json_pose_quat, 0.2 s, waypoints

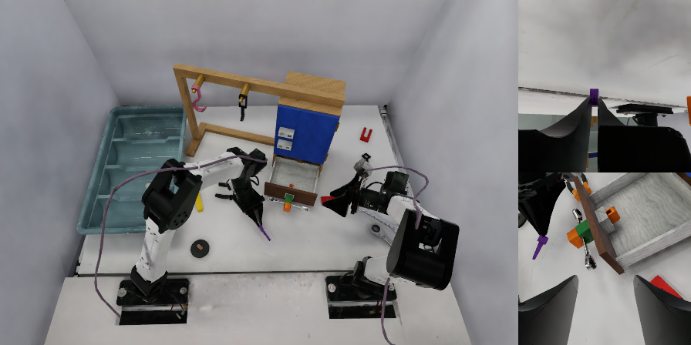R 256 -236 106, 46 86 -24, 76 -52 -39, 59. L 203 -3 47, -33 -21 -92, 53 -85 0, 8. Camera -167 10 942, 53 -2 -85, -2 -100 1
{"right": {"position": [0.256, -0.236, 0.106], "rotation": [0.420, -0.744, -0.256, -0.453], "gripper": 0.059}, "left": {"position": [0.203, -0.003, 0.047], "rotation": [0.055, 0.943, 0.268, -0.190], "gripper": 0.008}}

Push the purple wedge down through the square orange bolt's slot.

{"right": {"gripper": 0.060}, "left": {"position": [0.217, -0.018, 0.084], "rotation": [0.065, 0.970, 0.221, -0.075], "gripper": 0.000}}
